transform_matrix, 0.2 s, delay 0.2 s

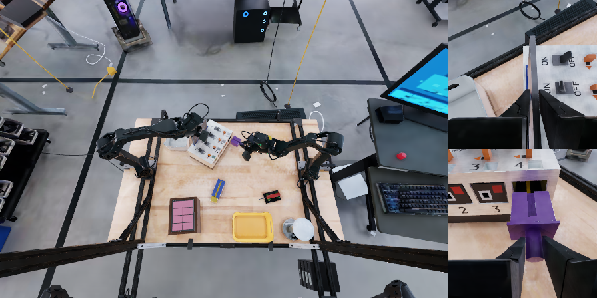R 168 -88 69, 40 71 -58, 87 -49 0, 16. L 210 158 184, 56 -32 -76, -50 -87 -1, 6. Camera -296 20 1054, 40 0 -91, 1 -100 0
right matrix: 0.284 0.871 0.400 0.168 0.503 -0.491 0.712 -0.088 0.816 -0.001 -0.577 0.069; gripper: 0.016
left matrix: 0.661 -0.497 0.562 0.210 -0.384 -0.868 -0.315 0.158 0.644 -0.008 -0.765 0.184; gripper: 0.006

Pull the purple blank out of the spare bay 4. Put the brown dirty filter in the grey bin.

right matrix: 0.284 0.871 0.400 0.168 0.503 -0.491 0.711 -0.088 0.816 0.000 -0.578 0.069; gripper: 0.001
left matrix: 0.661 -0.493 0.566 0.210 -0.378 -0.870 -0.317 0.158 0.649 -0.004 -0.761 0.199; gripper: 0.000
